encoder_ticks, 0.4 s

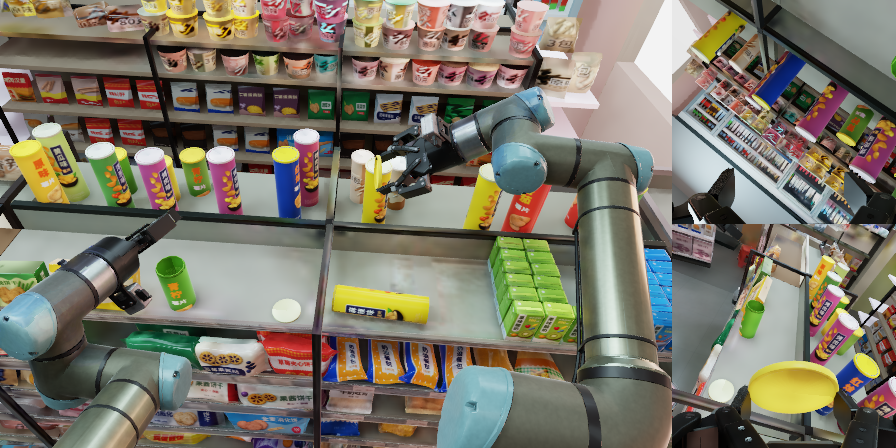R joints 78 -62 44 -76 -38 69, 744 -111 370, 21 77 -60, 93 2 36, 70. L joints 82 -94 116 -188 -97 -37, 624 307 342, 93 -26 -26, 5 79 -61, 88. Camera 2 6 939, 72 -3 -69, -1 -100 3
2932,1344,2551,1179,1618,2829,70,2978,979,3367,-89,940,1629,88

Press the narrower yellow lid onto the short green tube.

2932,1344,2551,1179,1618,2829,50,3041,757,3617,-1,1136,1877,88
